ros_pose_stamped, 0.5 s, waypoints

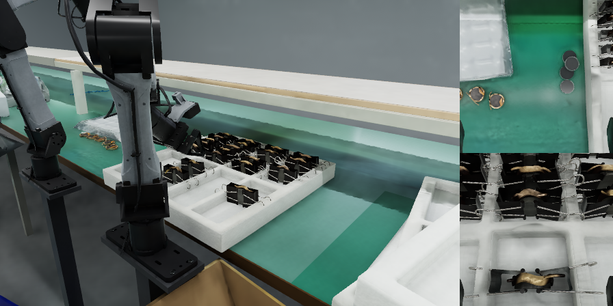R 256 -54 107, 74 -2 -67, -2 -100 1, 98. L 273 270 323, 49 -2 -87, 0 -100 2, 98. Camera -288 -689 400, 70 63 -35, 67 -74 0
right_pose: {position: {x: 0.2557, y: -0.0539, z: 0.1074}, orientation: {x: 0.915, y: -0.006, z: 0.403, w: 0.009}}
right_gripper: {position: 0.0976}
left_pose: {position: {x: 0.2730, y: 0.2703, z: 0.3231}, orientation: {x: 0.968, y: 0.005, z: 0.252, w: 0.011}}
left_gripper: {position: 0.0982}

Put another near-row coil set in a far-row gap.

right_pose: {position: {x: 0.2742, y: -0.0582, z: 0.0783}, orientation: {x: 0.916, y: -0.022, z: 0.400, w: 0.020}}
right_gripper: {position: 0.0982}
left_pose: {position: {x: 0.2731, y: 0.2702, z: 0.3233}, orientation: {x: 0.967, y: 0.005, z: 0.253, w: 0.011}}
